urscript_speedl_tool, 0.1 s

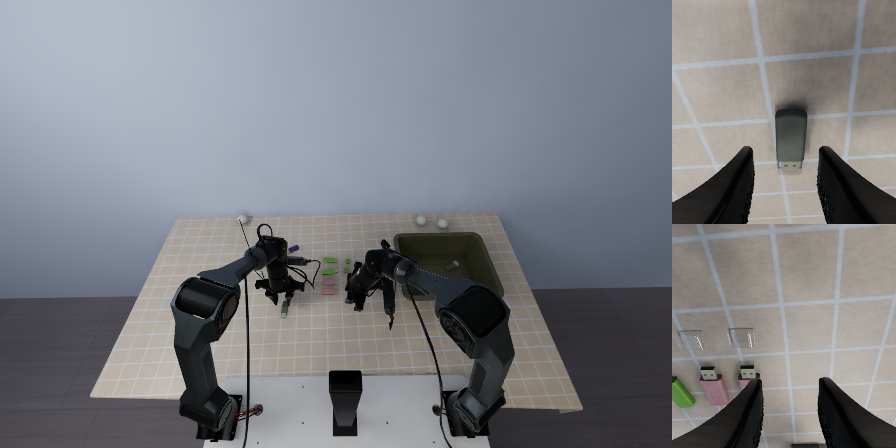R 34 802 361, -34 94 1, -3 0 -100, 34. L -173 828 355, -1 97 -26, 100 0 -6, 33. Camera 866, -1 78 62, 100 1 0

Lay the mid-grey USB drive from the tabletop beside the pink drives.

speedl(in_tool([0.000, 0.000, 0.000, 0.00, 0.00, 0.00]), a=5) # right
rq_move(168) # right
speedl(in_tool([0.009, 0.003, 0.042, 0.00, -0.05, 0.00]), a=5) # left
rq_move(167) # left
